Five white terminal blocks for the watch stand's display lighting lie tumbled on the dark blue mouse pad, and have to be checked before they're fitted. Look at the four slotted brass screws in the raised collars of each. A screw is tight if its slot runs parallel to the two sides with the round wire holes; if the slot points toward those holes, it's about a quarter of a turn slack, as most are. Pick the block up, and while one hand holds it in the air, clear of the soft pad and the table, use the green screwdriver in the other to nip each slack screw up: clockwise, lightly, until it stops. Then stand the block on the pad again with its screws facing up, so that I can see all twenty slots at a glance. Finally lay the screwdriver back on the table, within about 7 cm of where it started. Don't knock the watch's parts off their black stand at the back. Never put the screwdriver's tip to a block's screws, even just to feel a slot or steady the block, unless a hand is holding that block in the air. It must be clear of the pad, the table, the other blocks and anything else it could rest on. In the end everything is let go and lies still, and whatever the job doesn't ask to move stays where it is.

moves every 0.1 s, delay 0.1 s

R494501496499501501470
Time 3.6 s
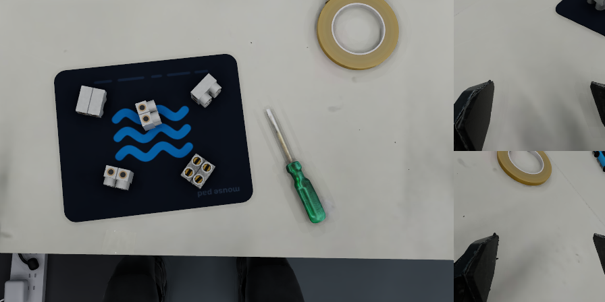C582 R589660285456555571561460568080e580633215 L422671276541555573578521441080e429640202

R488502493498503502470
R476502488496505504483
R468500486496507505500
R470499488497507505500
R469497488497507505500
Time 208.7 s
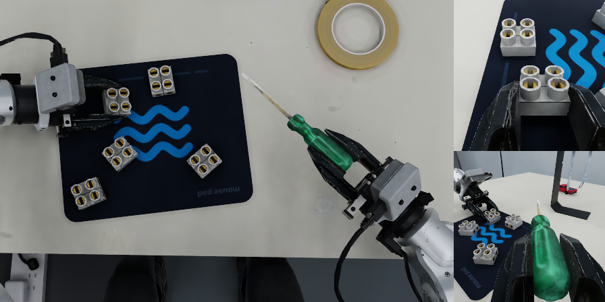C582 R533652275428506569569501572023e575637199 L473679291587547514517499401036e437631247

L500503499
L499503499
L499503499
L500503499
L500502499
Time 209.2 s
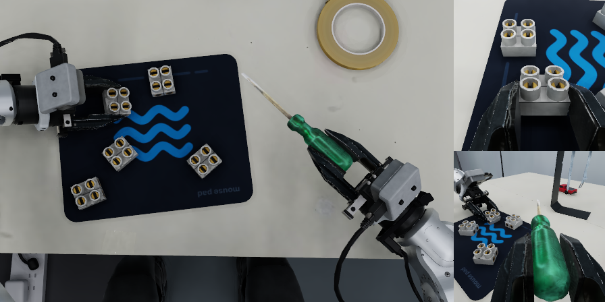C582 R533652275428506569569501572023e575637199 L473679291587547515517499401036e437631247

L500502499
L500502499
L500502499
L500502499
L500502499
L500502499
hold
R500500500500500500506 L500501499500500501519
L500501499500500501519
L500501499500500500515
L500494502
L500494503
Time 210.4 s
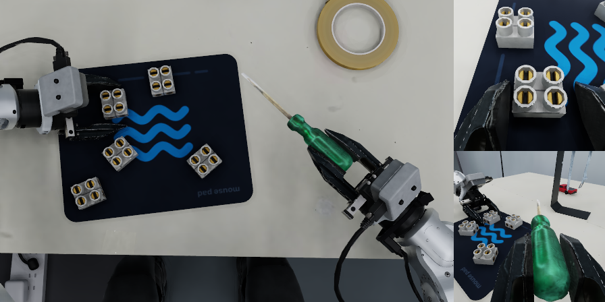C582 R533652275428506569569501572023e575637199 L472681290586549514518497402053e437632247

L501495502
L501496502
R500501499498502500500 L497492500
R500502498497503499500 L492488500
R498504495495505497500 L485482498500498500500
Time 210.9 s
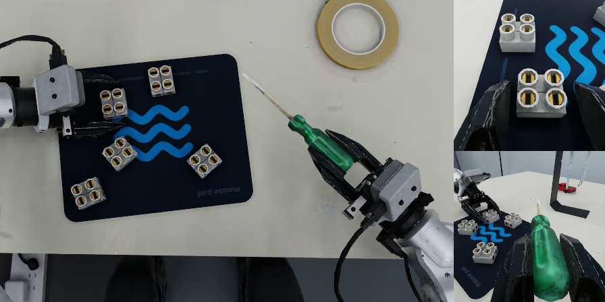C582 R534653274429508570571502571023e576636197 L471678291586548515518499402053e435629245

R498506494494508496500 L481478496499496500500
R498509491491511493500 L476477493499490500500
R498510489490513492500 L476481492498486500500
R497512488488514491500 L477487490497483501500
R497512488488515491500 L478492490498481501500
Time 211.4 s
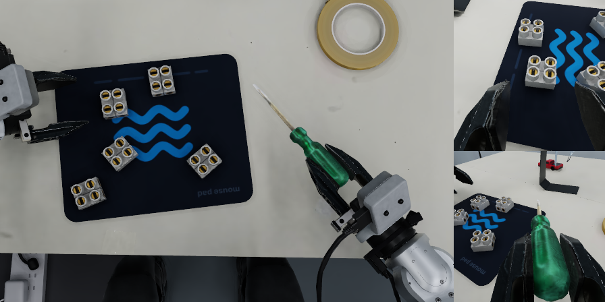C582 R534657271444524579583504556023e576632193 L459668289582549530535499406053e427619238

R497516489488514491500 L478494490498479501500
R497519489488513491500 L478495490498478501500
R497520491490511493500 L477496490497478501500
R497518492491509494500 L475496490497477501500
R497514495494506496500e501505507 L475496490497477501500
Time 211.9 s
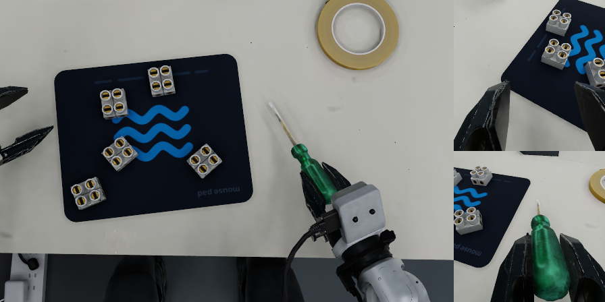C582 R534664267464543583592502540023e575631191 L448665286567552553562500421053e422610227

R497512496496504497500e502503507 L475496489497477501500
R498518494498502500500 L478497490498480500500
R500523492 L482499491498484500500
R501525491 L487500494498489500500
R500522491 L491501495498492501500
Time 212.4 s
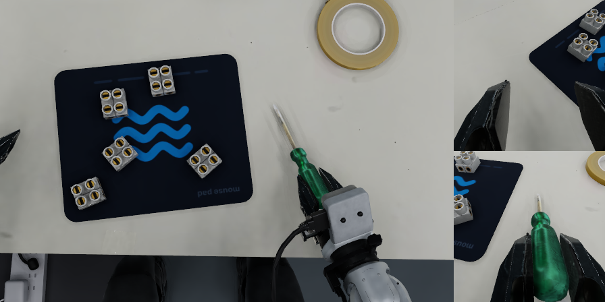C582 R535672266470546584594501534023e574634192 L438661282547553571583500445053e422603219

R499519492 L493503495498494501500
R499518492 L494503496498496501500
R499515492 L495503496498497501500
R498512493 L495503496498498501500
R498512492497499499500 L497503497
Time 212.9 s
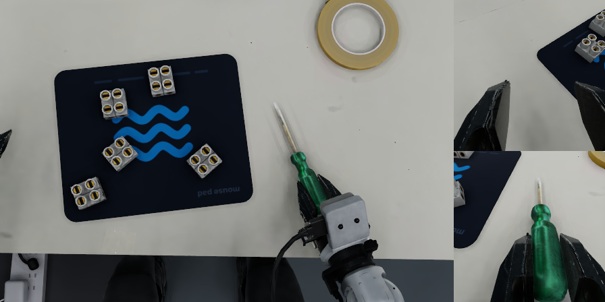C582 R535676265469545584594501534023e572635190 L436661282543554573586500449053e422602217

R498513492497499499500 L497503497
R498513492 L497503497
R497513492 L498503497
R497510493 L498503498
R497508494 L499502498
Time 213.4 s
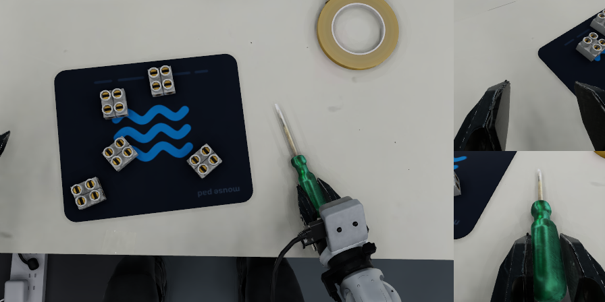C582 R536679264470546584594500534023e571636190 L435661281542554573586499450053e422601217

R496506495
R496505495
R496504495
R496504495
R497504496
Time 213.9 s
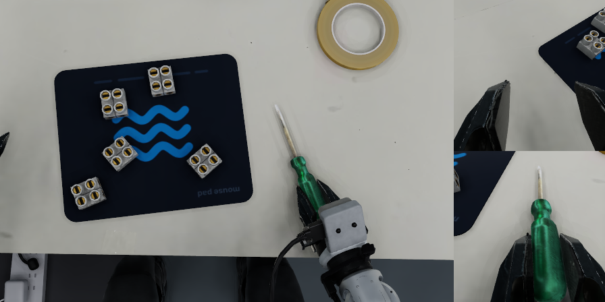C582 R536680264470546584594500534023e571636190 L435661281542555572587499450053e422601217

R497504496
R498503497
R499503498
R500502498
R500502498
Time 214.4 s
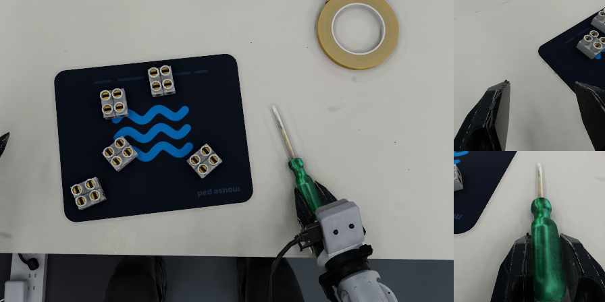C582 R535680263469547583594500534023e571636189 L435661281542555572587499450053e422601217

R500501499
hold
R501500500500500500524
R501500500500500500524
R501496503502501500514
R501496503
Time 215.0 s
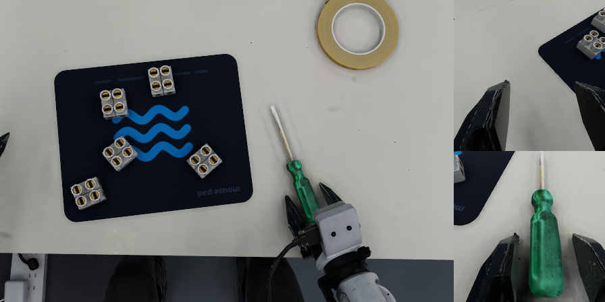C582 R535682262469549581594501535046e571636189 L435661281542555572587499450053e422601217

R501496503
R500496502
R500497502
R500492500
R501487497
